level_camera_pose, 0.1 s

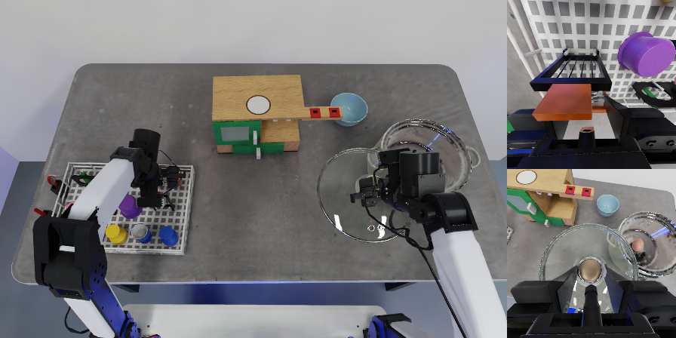R 276 683 311, -9 83 55, 99 0 16, 45. L -257 858 406, -1 97 26, -100 -1 1, 54. Camera 915, 1 89 46, 100 -1 0
R569671328491583555599500516045 L436715352499597526400499501054

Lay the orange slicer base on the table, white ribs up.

R561675321486584553597501523000 L436715352499597526400499501013
